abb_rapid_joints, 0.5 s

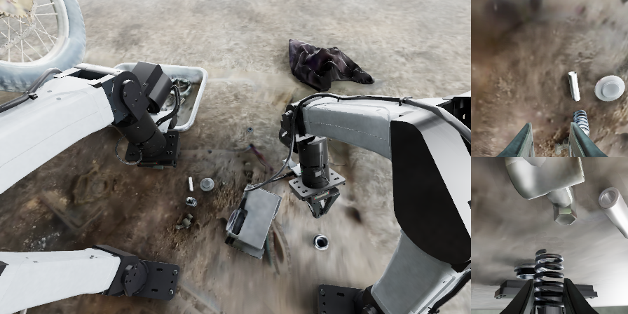R joints 27 116 72 -83 0 0, 188 -158 43, -53 -27 -81, 46 -89 0, 21. L joints -10 86 63 -68 0 -17, 246 209 110, 0 0 -100, 12 -99 0, 28. Camera 52 -2 562, 44 10 -89, 11 -99 -5
T_ROB_R: MoveAbsJ [26.9,116.0,72.1,-82.5,0.1,-0.3], vmax, fine, tool0;
T_ROB_R: g_MoveTo 20.8;
T_ROB_L: MoveAbsJ [-10.4,85.8,63.5,-67.8,-0.1,-17.1], vmax, fine, tool0;
T_ROB_L: g_MoveTo 27.7;

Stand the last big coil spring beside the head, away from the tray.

T_ROB_R: MoveAbsJ [26.5,117.2,70.8,-80.2,0.7,-1.3], vmax, fine, tool0;
T_ROB_R: g_MoveTo 9.8;
T_ROB_L: g_MoveTo 28.3;
